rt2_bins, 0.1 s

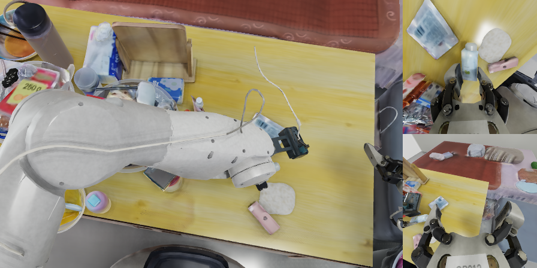R 456 -342 237, 92 26 -29, 28 -96 1, 126. L 384 -97 70, 14 -22 -96, -85 -52 0, 34. Camera 172 2 890, 33 6 -94, 17 -98 0

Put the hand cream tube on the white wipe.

0 128 128 128 128 128 128 0 128 126 119 128 129 129 255
